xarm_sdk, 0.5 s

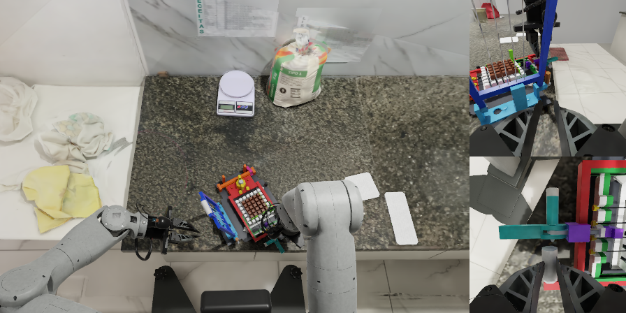R 342 -182 40, 1 1 -100, 88 48 1, 16. L 330 110 112, -3 -92 -38, -100 4 0, 18. Camera 8 12 1236, 47 -2 -88, -2 -100 2
right.set_servo_cartesian([341.6, -182.2, 40.2, 179.5, -0.3, 118.4])
right.set_gripper_position(163)
left.set_servo_cartesian([329.9, 109.6, 111.6, 179.3, -67.4, -91.4])
left.set_gripper_position(191)

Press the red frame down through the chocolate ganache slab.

right.set_servo_cartesian([340.7, -181.2, 31.6, 179.9, -0.1, 118.0])
right.set_gripper_position(0)
left.set_servo_cartesian([329.8, 109.7, 111.7, 179.5, -67.4, -91.5])
left.set_gripper_position(195)
